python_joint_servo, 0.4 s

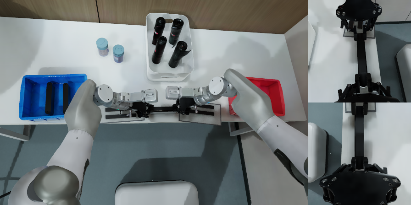R joints 80 8 -112 -36 45 12 57, 533 -14 58, -2 40 -92, 100 5 0, 15. L joints -67 23 96 -34 -51 -12 -61, 527 98 56, 4 -76 -65, -100 -6 0, 15. Camera 298 210 875, 29 -15 -94, -2 -99 15
right.servo_j([1.398, 0.134, -1.955, -0.621, 0.783, 0.211, 0.993])
right.gripper.move(0.015)
left.servo_j([-1.173, 0.396, 1.675, -0.596, -0.885, -0.218, -1.069])
left.gripper.move(0.015)

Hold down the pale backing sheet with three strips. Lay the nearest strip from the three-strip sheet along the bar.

right.servo_j([1.388, 0.122, -1.959, -0.601, 0.780, 0.208, 0.994])
right.gripper.move(0.028)
left.servo_j([-1.166, 0.384, 1.675, -0.574, -0.885, -0.228, -1.070])
left.gripper.move(0.029)
